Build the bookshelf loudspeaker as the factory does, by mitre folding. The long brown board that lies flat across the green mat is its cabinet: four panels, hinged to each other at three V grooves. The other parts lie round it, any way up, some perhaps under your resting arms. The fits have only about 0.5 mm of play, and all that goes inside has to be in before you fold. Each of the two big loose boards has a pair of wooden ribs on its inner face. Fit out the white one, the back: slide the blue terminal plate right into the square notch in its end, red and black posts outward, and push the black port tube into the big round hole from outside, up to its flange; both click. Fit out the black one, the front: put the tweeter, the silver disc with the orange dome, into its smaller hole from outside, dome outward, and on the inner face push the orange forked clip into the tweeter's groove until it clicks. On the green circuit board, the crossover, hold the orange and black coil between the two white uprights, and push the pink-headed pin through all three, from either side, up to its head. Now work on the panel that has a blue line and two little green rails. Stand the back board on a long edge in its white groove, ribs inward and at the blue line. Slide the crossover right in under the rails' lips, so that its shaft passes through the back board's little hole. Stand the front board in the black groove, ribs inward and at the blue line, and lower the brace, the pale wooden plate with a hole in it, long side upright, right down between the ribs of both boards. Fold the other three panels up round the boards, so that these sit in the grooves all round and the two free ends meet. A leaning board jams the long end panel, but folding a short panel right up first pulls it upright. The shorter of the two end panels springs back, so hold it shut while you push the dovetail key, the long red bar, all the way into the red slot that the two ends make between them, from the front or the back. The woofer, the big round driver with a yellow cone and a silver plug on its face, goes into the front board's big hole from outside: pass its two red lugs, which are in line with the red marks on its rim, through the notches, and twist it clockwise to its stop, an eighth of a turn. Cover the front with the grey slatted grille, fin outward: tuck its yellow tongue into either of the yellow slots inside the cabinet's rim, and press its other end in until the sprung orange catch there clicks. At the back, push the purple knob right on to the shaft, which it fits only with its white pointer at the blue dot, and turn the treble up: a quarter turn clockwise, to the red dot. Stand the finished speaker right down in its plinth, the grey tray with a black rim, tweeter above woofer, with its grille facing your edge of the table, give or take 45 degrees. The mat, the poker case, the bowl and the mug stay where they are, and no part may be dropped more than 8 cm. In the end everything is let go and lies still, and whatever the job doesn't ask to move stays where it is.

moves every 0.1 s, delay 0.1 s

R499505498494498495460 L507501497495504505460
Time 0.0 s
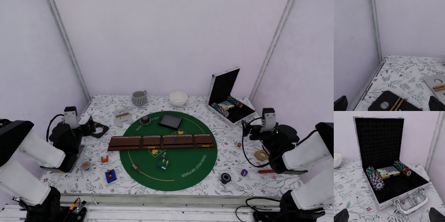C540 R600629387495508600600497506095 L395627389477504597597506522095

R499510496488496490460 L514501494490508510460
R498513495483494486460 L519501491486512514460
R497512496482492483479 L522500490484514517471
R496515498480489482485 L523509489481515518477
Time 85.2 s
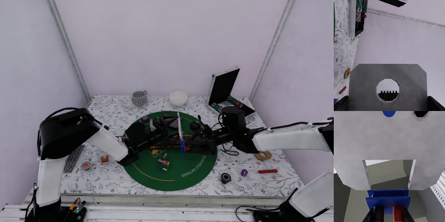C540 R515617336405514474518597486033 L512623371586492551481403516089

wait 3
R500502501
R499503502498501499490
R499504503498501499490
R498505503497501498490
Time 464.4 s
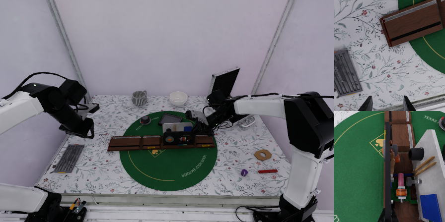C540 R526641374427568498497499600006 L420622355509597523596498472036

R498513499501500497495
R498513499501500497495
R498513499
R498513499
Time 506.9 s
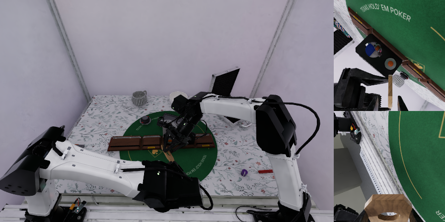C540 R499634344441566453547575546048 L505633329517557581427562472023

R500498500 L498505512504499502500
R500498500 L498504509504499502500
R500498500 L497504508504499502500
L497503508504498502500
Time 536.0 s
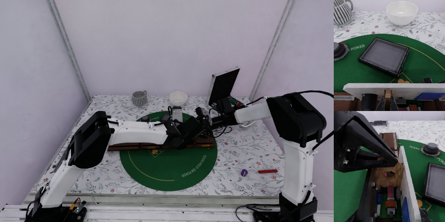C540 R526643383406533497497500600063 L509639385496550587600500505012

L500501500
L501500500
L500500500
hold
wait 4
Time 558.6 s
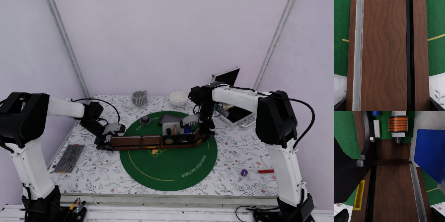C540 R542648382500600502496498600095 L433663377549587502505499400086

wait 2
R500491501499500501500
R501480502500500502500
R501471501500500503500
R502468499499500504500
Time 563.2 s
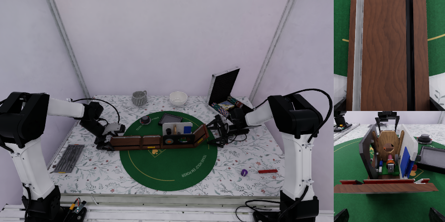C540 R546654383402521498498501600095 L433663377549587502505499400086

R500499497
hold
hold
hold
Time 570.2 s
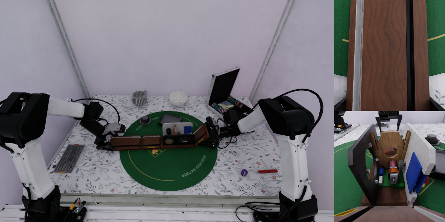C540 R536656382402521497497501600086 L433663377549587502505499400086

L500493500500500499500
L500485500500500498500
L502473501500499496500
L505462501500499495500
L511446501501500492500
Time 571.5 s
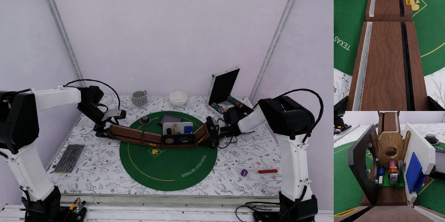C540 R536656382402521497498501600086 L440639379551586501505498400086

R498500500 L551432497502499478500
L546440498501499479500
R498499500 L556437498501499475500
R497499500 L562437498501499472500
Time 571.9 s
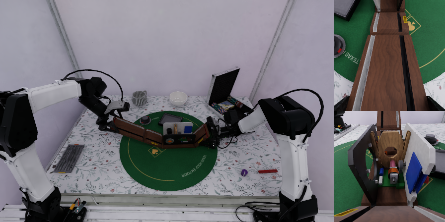C540 R537656382402521497498501600086 L446630379554584502505500400086

R497499500 L556445499500499474500
R497499500 L562445499500499472500
R497499500 L564450500500500472500
R497499500 L561455500499500474500
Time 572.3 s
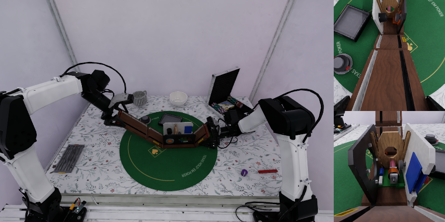C540 R537656382402521497498501600086 L456620379564577505506501400086

R497499500 L565458501499501475500
R497499500 L564464501499501476500
R497499500 L557471501499501480500
R497499500 L555476503498500482500
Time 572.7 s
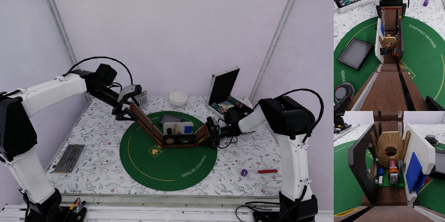C540 R537656382402521497497499600086 L472610379577564504504501400086

R497500500 L553481505498499484500
R498500500 L547484506499499486500
R497500500 L550486505500499486500
R497500500 L551488504500500487500
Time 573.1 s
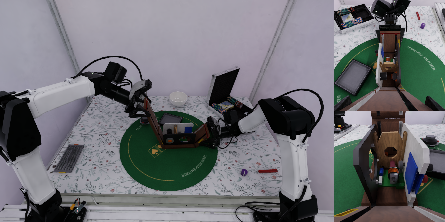C540 R537656382402521497497500600086 L484606379583555504505500400086

R497500500 L547490505499499488500
R498500500 L547494505499499490500
R497500500 L549497504500499492500
R497499500 L545498503500499494500
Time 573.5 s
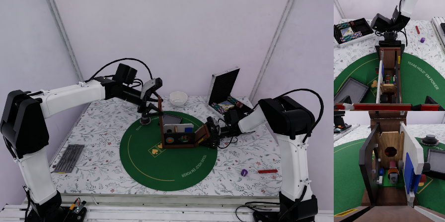C540 R537656382402521497497501600086 L496605380588547504504499400086

R498499500 L546503503500499495500
R498499500 L547508503500499496500
R498499500 L543508503500500496500
R498499500 L542514503
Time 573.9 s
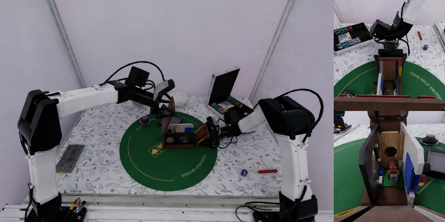C540 R537656382402521497497501600086 L511609381589546504505499400086

L541517502500500498500
L536516502
L535521502500500499500
L533523502500500500500
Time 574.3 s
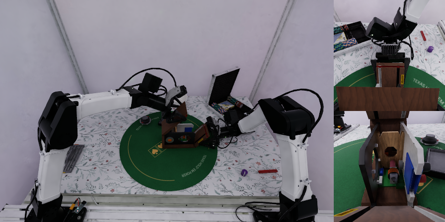C540 R536656382402521497498501600086 L521617381588547504505499400086

L529520501500500500500
L528525501500500501500
L525525501500500502500
L522520501500500501500
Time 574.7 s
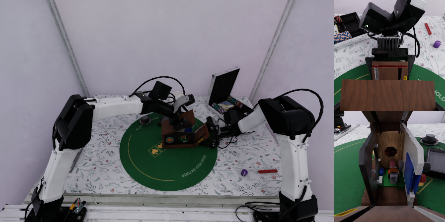C540 R536656382402521497498501600086 L528629382585553503505499400086

L519518501501499501500
L516511501502499500500
L515505501
L514498501502500497500
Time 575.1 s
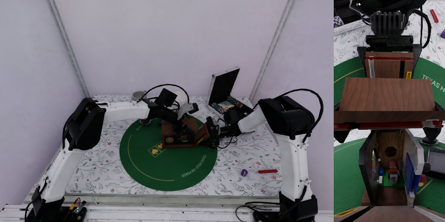C540 R536656382402521498498501600086 L529639382581559503506498400086

L514497501502500497500
L514499501502500497500
L515501501502500497500
L515503501502500496500
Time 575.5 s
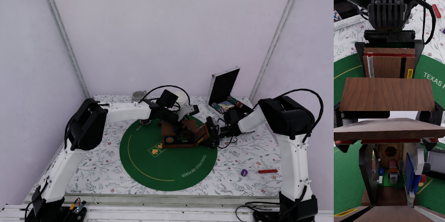C540 R536656382402521498498501600086 L529640382580560503506497400086

L515502501502500496500
L515504501502500496500
L515507501502500496500
L515510501503500496500
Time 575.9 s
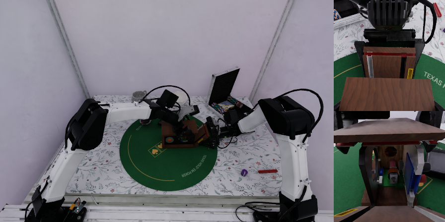C540 R536656382402521498498501600086 L529640382579561503506497400086

L516510501503500496500
L515510501503500496500
L515510501503500496500
L515510501503500496500
L515510501503500496500
L515510501503500496500
L515510501503500496500
L515509501503500496500
L515510501503500496500
L508505500503500496500
L500500498503500496500
L501500498503500496500
L501501498502500497500
L502503499
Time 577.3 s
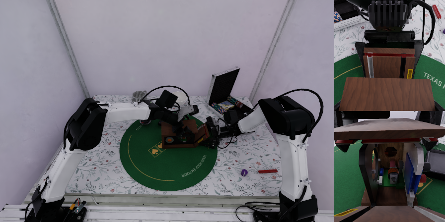C540 R536656382402521497497500600086 L529640381580559504506498400086

L502504499
L502503499
L502504499
L502504499
L502504499
L502504499501501498514
L502504498501501498509
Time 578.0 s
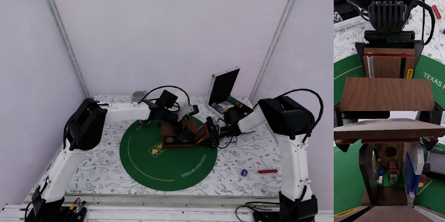C540 R536656382402521497497499600086 L529640381580559503506498400087

L502503499502501498507
R502500500497501499490 L503495503504500497500
L502496503503500498500
L502496503503499499500
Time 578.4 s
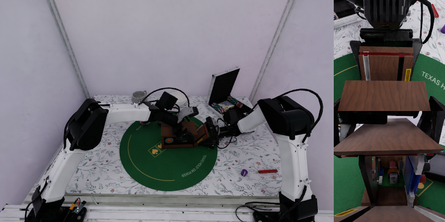C540 R536656382402521497497498600086 L529641380581559502504497400094

L501497503
L501497503
L501497503
L500497502
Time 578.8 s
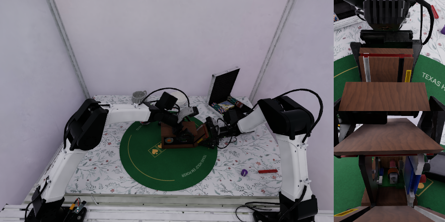C540 R536656382402521497497499600086 L530641380581558502504497400094

L500498502
L499498502
L499498502
L499498501
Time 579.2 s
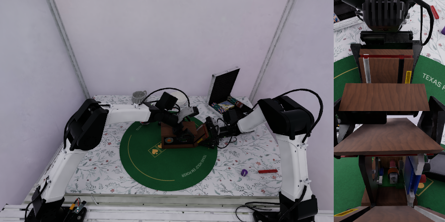C540 R536656382402522497497499600086 L530641380582558502505498400094

L499498501
L499498501
R501500501 L499498501
R500500502 L499498501
R500500502 L499498501
L499498500
R500499502 L499498500
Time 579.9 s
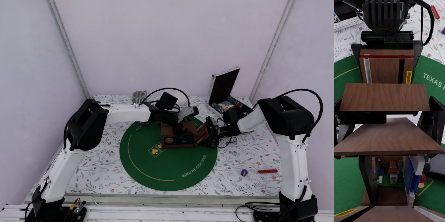C540 R536656382402522497497500600086 L530641381582558503505498400094

R500499502 L499498500
R500499502 L499498500
R500499502 L499498499
L499498500
R500499502 L499498499
L499498499
R500499502
R500499502
R500499502
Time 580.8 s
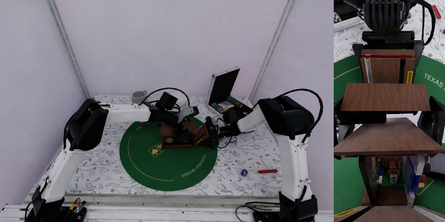C540 R536656382402522497497501600086 L530641381581558504506499400094

hold
hold
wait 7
R500499501501500501514
R500499501501500501510
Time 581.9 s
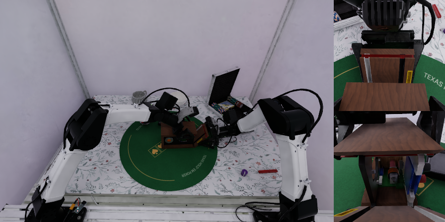C540 R536656382403522497497501600086 L530641381581559504506499400094

R500500501501500501509
R501502498 L501498501
R501503497 L501498501
R501503497 L501498501
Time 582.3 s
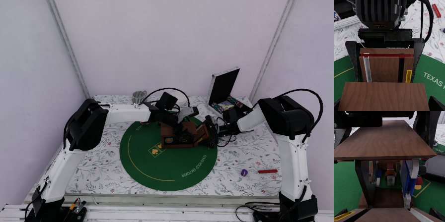C540 R535655384402522497497500600095 L530641381581559504506498400094

R501503497 L501498500
R501503496 L501498500
R501503496 L501498500
R501503497 L501498500
R501504497 L501498501
R501504497 L501498501
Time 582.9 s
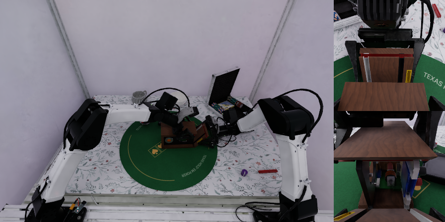C540 R535655384402521498497499600095 L530641381581559504506498400094

R501504497 L501498501
R501504497 L501498500
R501503497 L501498500
R501502498 L501498500
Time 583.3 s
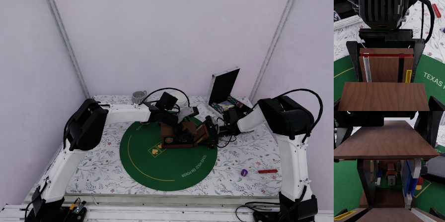C540 R535655383402521497497499600095 L530641381581559504506499400094

R501501499 L501498500
L501498500
L501498500
L501498501
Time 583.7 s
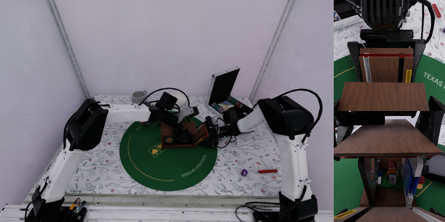C540 R535655383402521497497499600095 L530641381581559504506499400094

hold
L501498501
L501498500
L501498500
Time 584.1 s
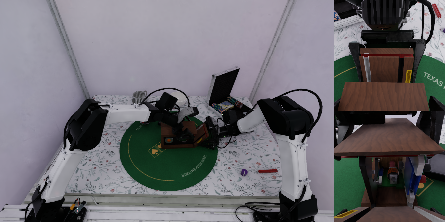C540 R535656382402521497497500600095 L530641381581559504506499400094

hold
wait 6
R510498502 L495494500
R521496502500501500500 L488490501500500500500
R529494502500501499500 L483485500
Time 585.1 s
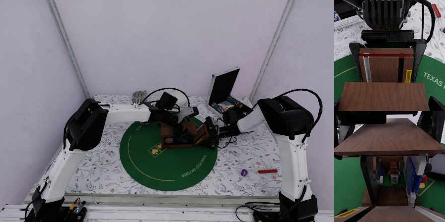C540 R536656382402521496496501600095 L529641381581559504505499400094

R535492503 L478481499
R538488495500501494500 L475480500498499501500
R539485486500500490500 L474483500
R528487483499499491500 L479494500497499502500
